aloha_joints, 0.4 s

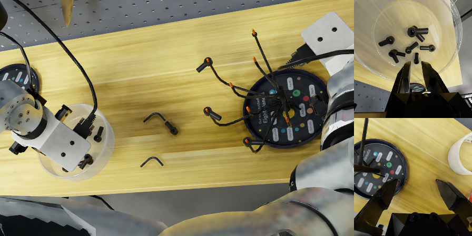R joints -45 -19 17 56 -3 23 29, 332 -162 16, 42 24 -87, 59 -80 7, 82. L joints -50 56 -83 32 21 -2 -39, 236 270 17, 8 15 -99, -88 48 0, 22. Camera -15 -215 697, 37 37 -85, 15 -93 -33
[-0.872, 0.983, -1.456, 0.558, 0.375, -0.043, -0.677, 0.27, -0.777, -0.324, 0.300, 0.982, -0.046, 0.407, 0.498, 1.00]

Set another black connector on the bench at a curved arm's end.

[-0.872, 0.977, -1.460, 0.563, 0.375, -0.048, -0.678, 0.26, -0.775, -0.322, 0.302, 0.981, -0.048, 0.427, 0.489, 1.00]
